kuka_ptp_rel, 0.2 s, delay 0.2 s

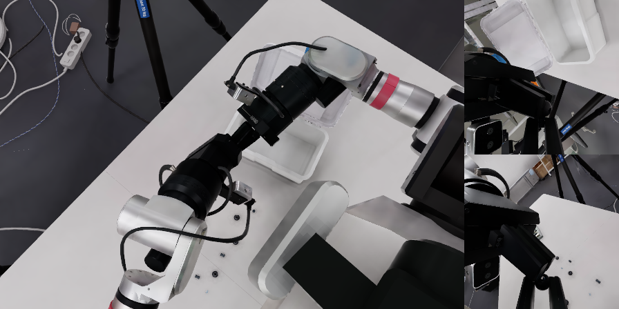R joints -8 -40 -4 -98 67 -73 39, 290 -171 274, 20 94 -29, 72 -34 -61, 14. L joints -51 27 -50 -108 -133 -46 36, 311 -154 296, 20 -82 -54, 37 57 -73, 6. Camera 151 19 940, 19 -24 -95, -78 -62 0

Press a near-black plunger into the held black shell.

R: PTP_REL {A1 0.10, A2 -0.03, A3 0.04, A4 -0.04, A5 -0.01, A6 -0.10, A7 0.05}
R: GRIP(0.0)
L: PTP_REL {A1 -0.06, A2 -0.21, A3 -0.15, A4 0.41, A5 -0.07, A6 0.23, A7 0.10}
L: GRIP(0.0)
